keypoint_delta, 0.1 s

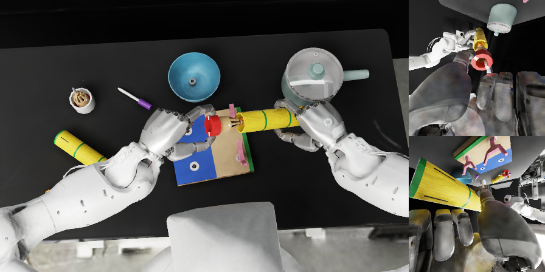R 185 1096 345, -60 72 36, 2 46 -89, 45, tips -59 -64 200, -56 -121 200, -30 -76 98, -10 -80 92, 9 -86 81. L 10 1031 305, 81 52 27, -1 -44 90, 45, tips -49 70 195, -50 126 196, -25 80 96, -5 82 91, 13 87 82. Camera 1283, 0 96 26, 100 0 0

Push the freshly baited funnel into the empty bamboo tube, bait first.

R493496498499504494499497508 L507503501501504492500496507t500500500m500500500
